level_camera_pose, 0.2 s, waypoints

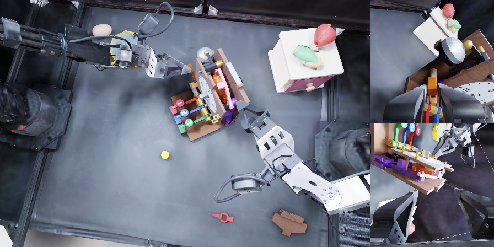R 123 490 137, -45 48 75, -48 -84 25, 67. L -5 596 294, 93 36 5, 31 -70 -65, 11. Camera 718, -1 97 23, 100 1 0
R531622284455548575452416525067 L499649324593536505531430435011

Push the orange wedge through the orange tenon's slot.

L499650323593536504530430436000
